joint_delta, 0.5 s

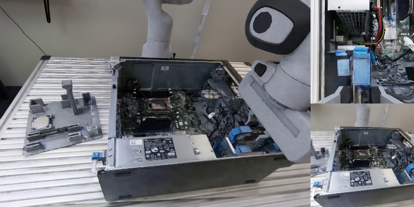R joints 22 20 15 -119 -9 137 155, 472 348 194, 0 -2 -100, -92 -39 0, 22. Camera 765 150 477, -71 -11 -69, -26 96 11

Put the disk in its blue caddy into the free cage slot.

R543522456493515538493478
